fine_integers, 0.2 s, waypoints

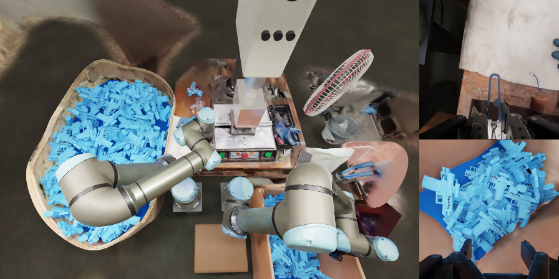R -244 -601 33, 0 0 -100, 75 -66 0, 67. L 251 29 143, 0 0 -100, 98 17 0, 20. Camera -191 32 1082, 46 -2 -89, -1 -100 2
-24411,-60096,3251,-28584,-13031,-34,6681,25070,2946,14273,20182,24057,11,1957

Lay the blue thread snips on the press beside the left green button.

-24381,-60138,3257,-28557,-13149,1,6680,29861,-7098,13850,21909,22510,12,3
